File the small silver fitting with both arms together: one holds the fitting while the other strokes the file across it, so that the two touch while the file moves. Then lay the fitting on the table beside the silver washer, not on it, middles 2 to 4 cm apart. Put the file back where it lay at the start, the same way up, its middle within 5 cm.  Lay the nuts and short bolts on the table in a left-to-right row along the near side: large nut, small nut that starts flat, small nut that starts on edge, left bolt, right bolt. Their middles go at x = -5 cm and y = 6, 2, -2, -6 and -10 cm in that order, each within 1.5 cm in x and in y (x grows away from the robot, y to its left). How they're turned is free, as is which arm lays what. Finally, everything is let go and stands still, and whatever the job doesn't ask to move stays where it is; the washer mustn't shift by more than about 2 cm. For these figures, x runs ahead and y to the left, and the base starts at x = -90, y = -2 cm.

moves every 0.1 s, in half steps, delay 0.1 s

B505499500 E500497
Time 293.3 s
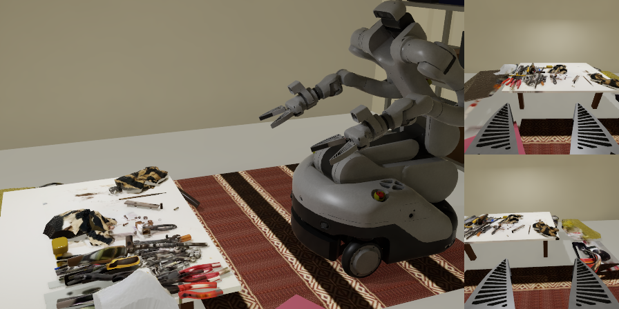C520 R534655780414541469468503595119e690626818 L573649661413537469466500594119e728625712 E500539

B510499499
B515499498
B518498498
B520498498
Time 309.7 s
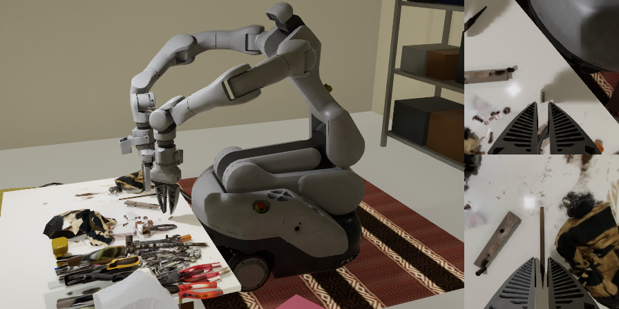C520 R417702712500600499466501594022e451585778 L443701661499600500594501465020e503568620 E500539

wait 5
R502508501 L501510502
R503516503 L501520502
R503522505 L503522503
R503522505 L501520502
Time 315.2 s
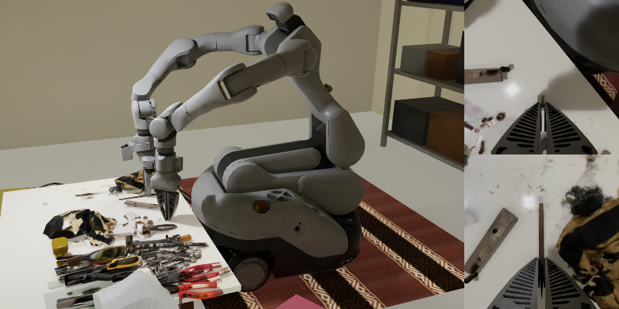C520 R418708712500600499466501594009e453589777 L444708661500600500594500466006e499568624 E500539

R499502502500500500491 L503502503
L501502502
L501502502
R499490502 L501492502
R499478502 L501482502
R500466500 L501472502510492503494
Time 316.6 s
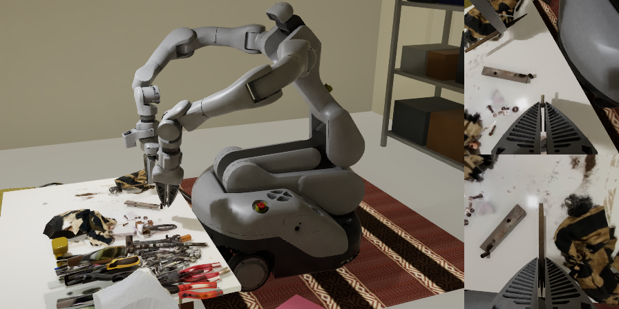C520 R421695714498600498454501589009e450579783 L442696666487594532599515496006e518567610 E500539

R520468503497480503491 L492486529529478506494
R524472504497480503491e498460522 L494490529529478506494
R526476503495478503491e499460525 L492494529529476506494
R523480506496480505491 L492496529528476505494
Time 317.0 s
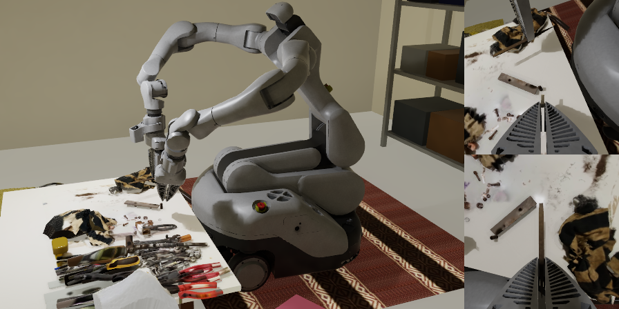C520 R426690715497600496441502581009e450573788 L439693671476584548597518516006e526570606 E500539

R527484507496480505491 L493496531528478505494
R529488508497480503491 L493496533529478506494
R531490508497480503491 L493500531529476506494
R532494511497480503491 L490502528529476506494
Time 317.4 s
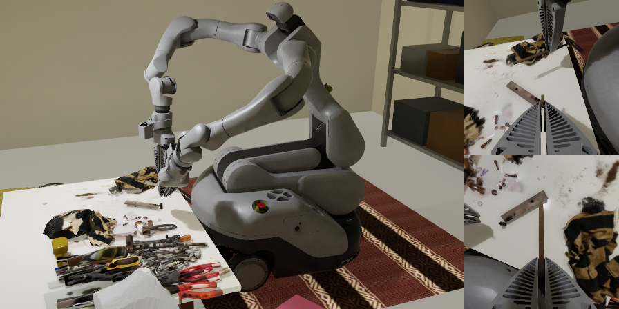C520 R431688717495600494431501572009e450570793 L437691677465574558593518533006e530574604 E500539

R533496509496480501491 L492502529529476506494
R531496508495480503491 L492502529529476506494
R532496511497480503491 L494504529528478505494
R521496506498488501491 L499506518518488503494
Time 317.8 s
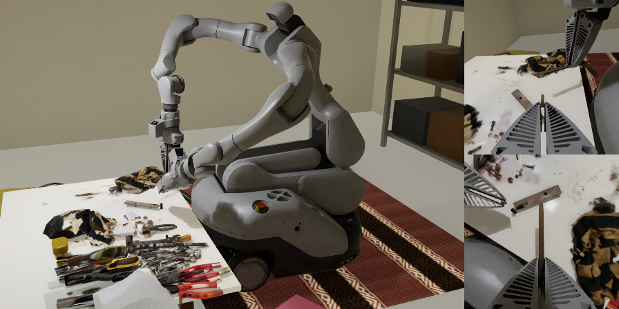C520 R437688719494599491421501561009e451569798 L434690683451558564584513552006e533581604 E500539

R515496504499490502491 L502506517516490502494
R517496507499488502491 L493500517518486503494
R519498507499488502491 L497502520516486502494
R511498505499492502491 L500504515510492503494
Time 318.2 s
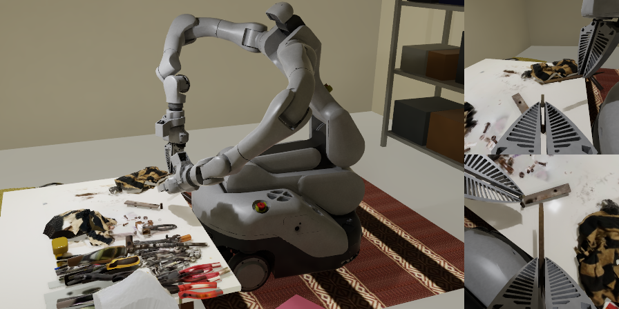C520 R442688720494599489415501553009e452568801 L433691687442548566577507563006e533587605 E500539

R509498505498494499492 L501502513510494503494
R507496504498494499491 L497500510510492503494
R509496505499494502491 L497502512510492501494
R510498503499494502491 L497502512510494501494
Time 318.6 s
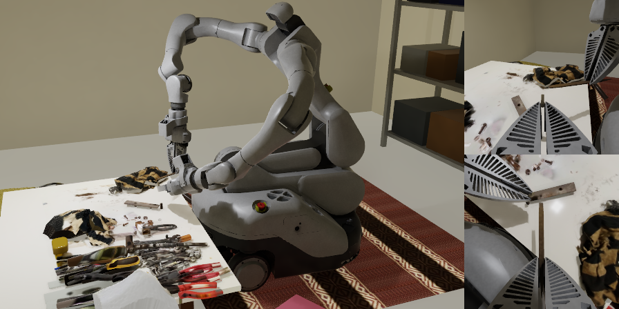C520 R444688721494599488413501550009e452568803 L432691688438543565574505567006e533590606 E500539

R507498504499494502491 L497502510510494503494
R505498504499494502492 L497500510508494502494
R504498501 L498500506504496501494
L499498504
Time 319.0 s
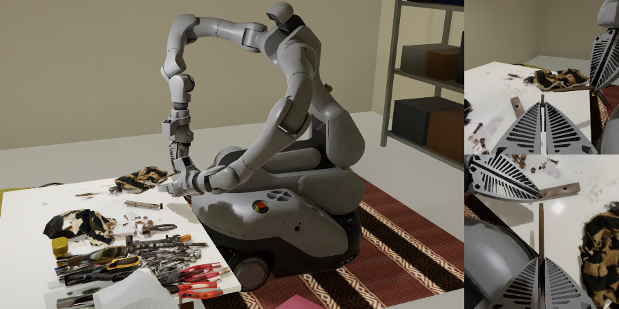C520 R446688721494599487411500546008e453568804 L432691690434538565570501571006e533593607 E500539

L499498504
L499496504
L499496504
L499496504
L499496504
L499496504
L499496502
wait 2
R490500485
R480500468
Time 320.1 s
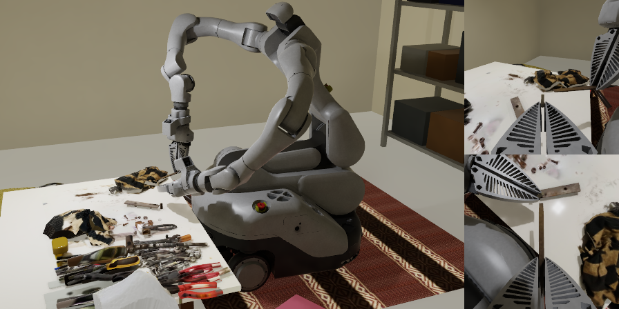C520 R446688721494599487411500545008e453568803 L432691690434538565570501571006e533594607 E500539

R476502452
R481506449501500498491
R482504445503500497492
R480502445
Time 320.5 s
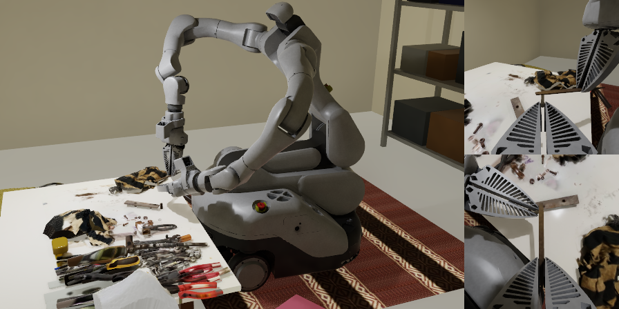C520 R440688713493599488411499545009e451569794 L432691690434538565570501571006e533594607 E500539

R481498447503500497491
R485496450
R491496458503500497491
R496498468
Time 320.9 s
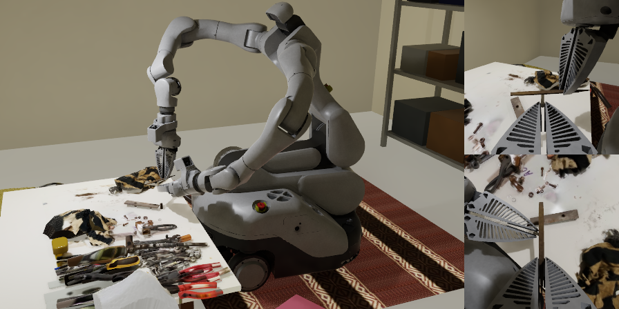C520 R435687704494599490411499545009e450569783 L432691690434538565570501571006e533594607 E500539

R509500490501500496491e502514486
R518504509501502496491e500514508
R526510534503502497491
R529510545
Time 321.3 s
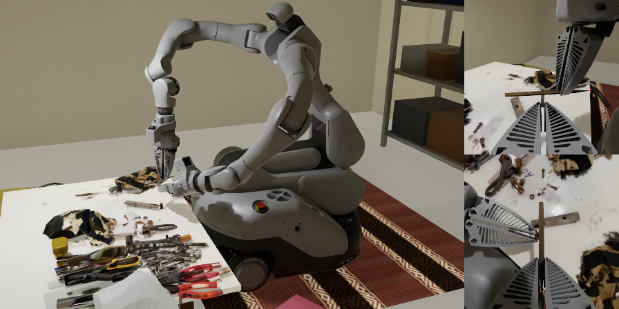C520 R436687703495600492411499545009e450571780 L432691690434538565570501571006e533594607 E500539

R524508540503502497491
R517504529
R503500503502502499491
R492496483
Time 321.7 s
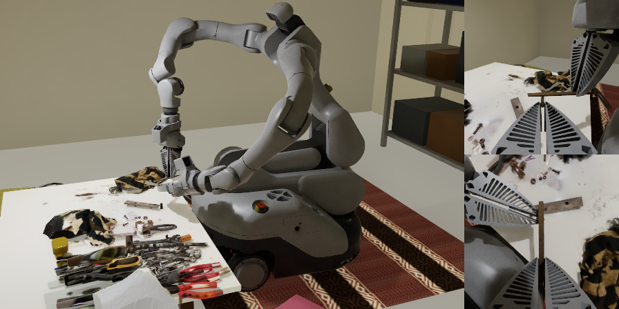C520 R440689710497600494411500545009e450571785 L432691691434537565570501571006e533594607 E500539

R483494464503500497491
R481492449
R484494454
R489498466502500499491
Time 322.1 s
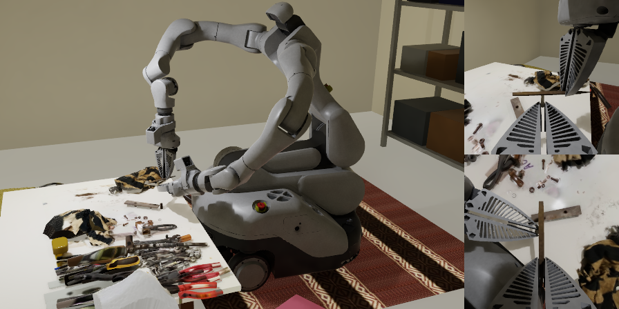C520 R437687705498600495411500545009e450571778 L432691691434537565570501571006e533594607 E500539

R501502490
R512504509502500499491
R523506531
R525508544502502499491
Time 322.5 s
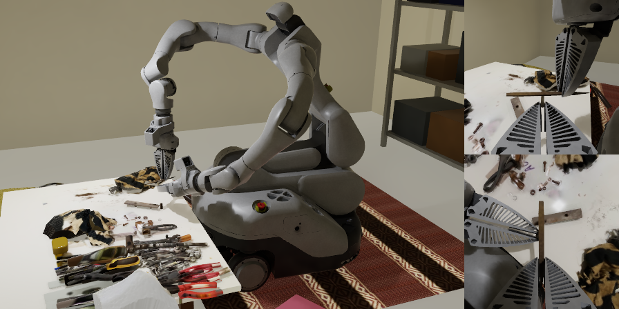C520 R436687703499600497410500545009e451571773 L432691690434538565570501571006e533594607 E500539

R521506539503502497491
R513504526
R503500503502502499491
R492496483
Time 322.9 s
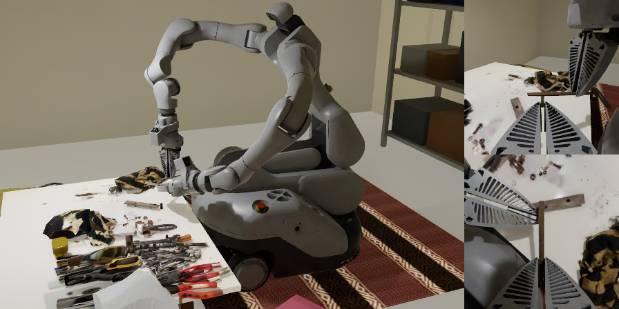C520 R440689710500600499411500545009e450571778 L432691691434537565570501571006e533594607 E500539

R481494462502500499491
R481492449
R483496456502500499491e512500433
R491498466e514494442
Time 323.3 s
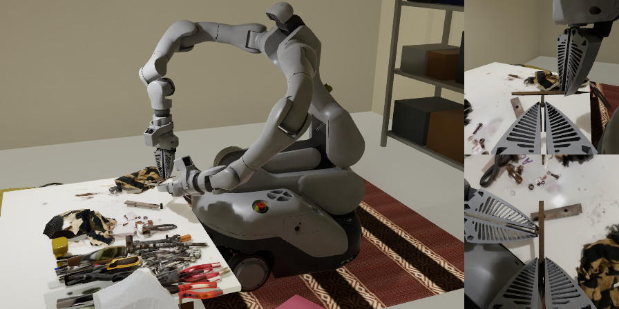C520 R436687704501600501411500545009e451571770 L432691690434538565570501571006e533594607 E500539

R497498489502500499491
R506500510
R515506535504500499491
R523508546e493476533
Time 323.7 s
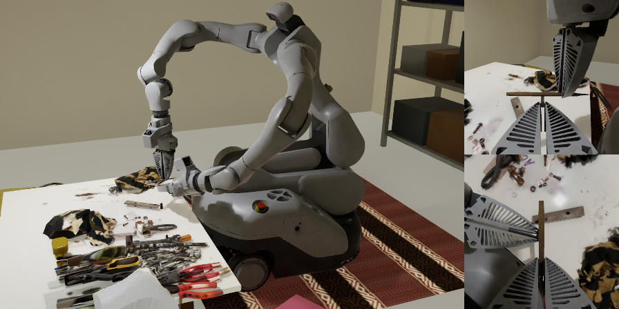C520 R437687704502600503411500545009e452570767 L432691690434538565570501571006e533594607 E500539

R526502549e492470545
R521494543
R517494536
R515494529
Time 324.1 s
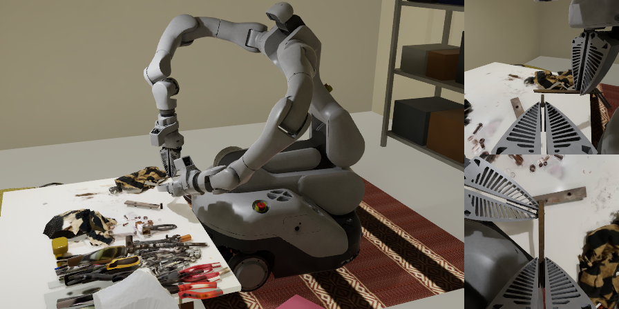C520 R442688713502600504410500544009e451565775 L432691691434537565570501571006e533594607 E500539

R512494524
R511494520
R508494517
R507494512
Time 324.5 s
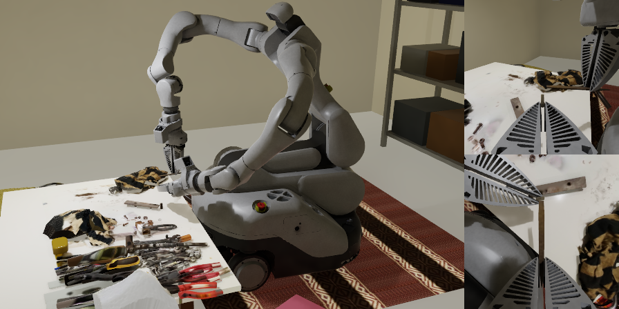C520 R444687719502600504410500544009e450563781 L432691691434537565570501571006e533594607 E500539

R506496510
R506498508
R504498507
R504496507
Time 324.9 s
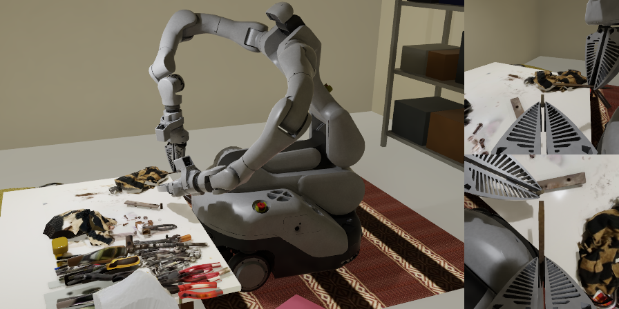C520 R445687721502600504410500544009e450562783 L432691691434537565570501571006e533594607 E500539

R504496507
R503498503
hold
hold
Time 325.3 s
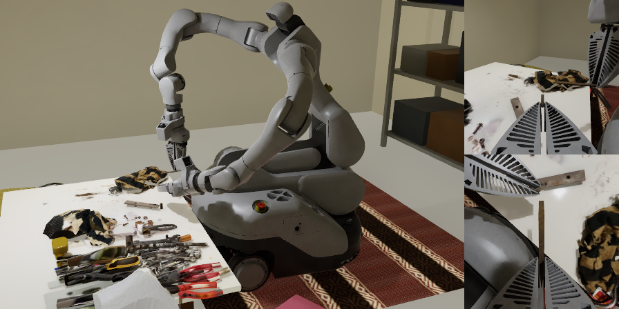C520 R446686722502600504410500544009e450561785 L432691691434537565570501571006e533594607 E500539

hold
hold
hold
R490502497500508500491 L503502490494500492494
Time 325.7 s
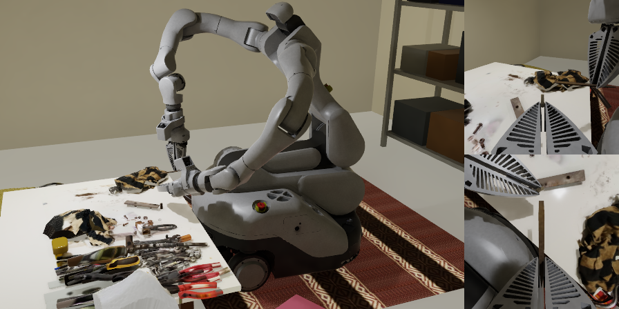C520 R446686722502600504411500545009e450561785 L432691691434537565570501571006e533593607 E500539

R479504494500518500491 L507504481486498484494
R466506489499524502491 L508500469480496476494
R462508486499528502491 L511500461474496472494
R462510486500530500491 L509498459474498474494
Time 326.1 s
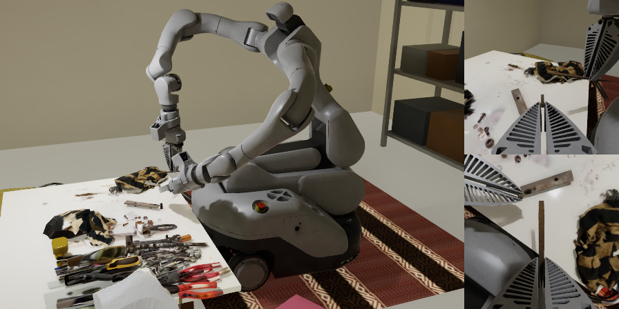C520 R442686721503600503418500557009e450562784 L434692687439553560570499572006e535585605 E500539

R462510488500530500491 L507496458474498474494
R462510488499528502491 L507496460472496472494
R462510486499528502491 L508496463472496474494
R462512486499530502491 L509498465474498474494
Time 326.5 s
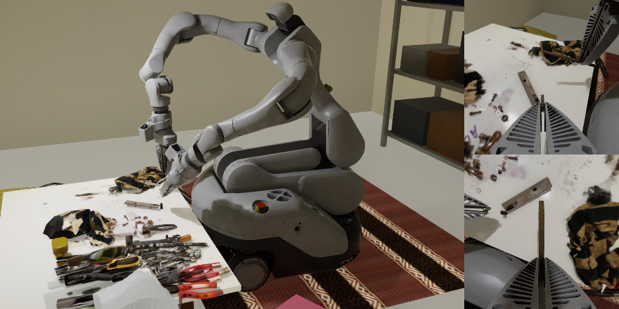C520 R434688718503600503431500573009e450564782 L437693679451574546568498574006e534575604 E500539

R462512488499530502491e499532496 L509500465474500472494
R464516488500530500491e499536496 L508502465472500472494
R468518487498530499491 L506504462472498474494
R468522487498528501491 L508508465474498474494
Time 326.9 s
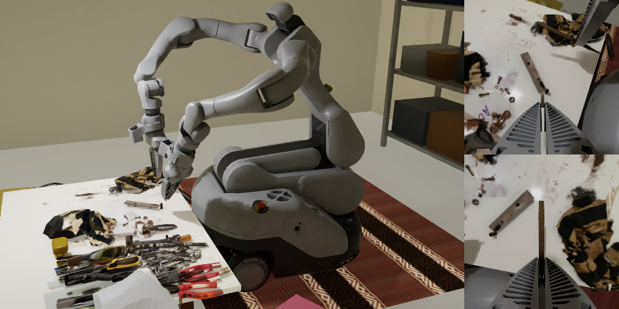C520 R427690716503600502448500586009e450569780 L440694673468589531566498575006e523569607 E500539

R468524487500528500491 L508510465474498474494
R472528490500522500491 L507514467472498472495
R475532491500514500491e506550487 L506516471472498472495
R483538493500508500491e506556487 L504522478474500474494
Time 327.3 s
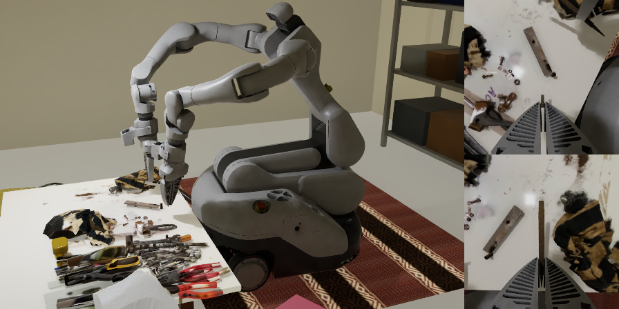C520 R420694713502600500464500593009e450574778 L443697666486598513565499576006e508565616 E500539

R488544497 L503526482476500475494
R498530499 L503518490485500486495
R502524494 L502520501495500495494
R501524496 L505526497e486486519
